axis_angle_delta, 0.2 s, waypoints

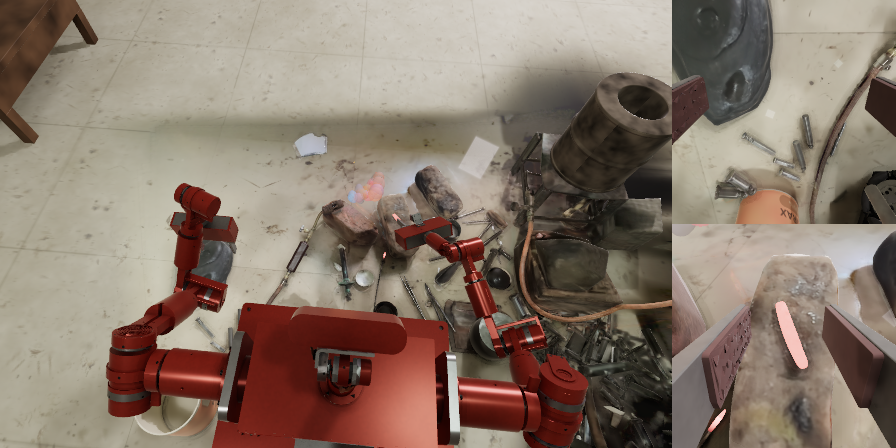R 610 -186 147, 70 32 -64, 42 -91 0, 42. L 401 402 235, 2 -2 -100, -1 -100 2, 94. Camera -88 8 1317, 49 3 -87, 9 -100 1

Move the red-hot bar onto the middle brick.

right position: -2.4 -1.6 2.9; rotation: 0.00 0.05 -1.00 0.5; gripper: 4.2
left position: 0.0 0.0 0.0; rotation: 0.73 0.32 0.61 0.1
